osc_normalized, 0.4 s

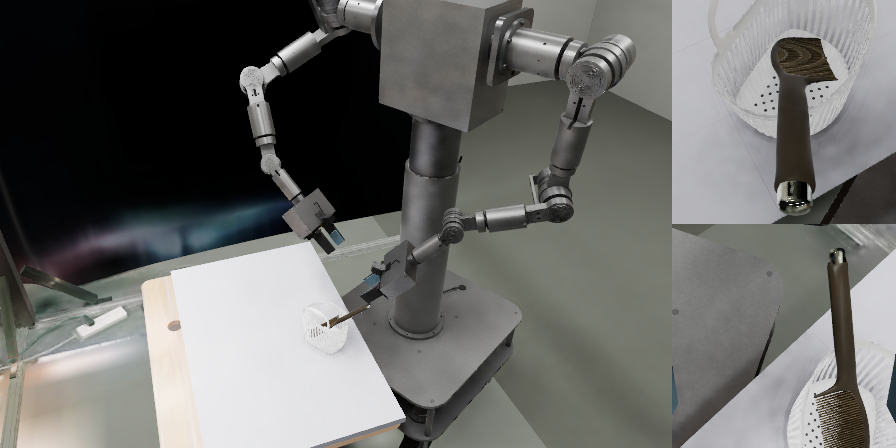R 325 -97 278, -13 72 -68, 95 29 12, 50. L 343 49 211, 41 -57 -71, -83 -56 -3, 60. Base. Camera 1239 757 1201, -61 -56 -56, -68 73 0

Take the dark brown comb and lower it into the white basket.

done
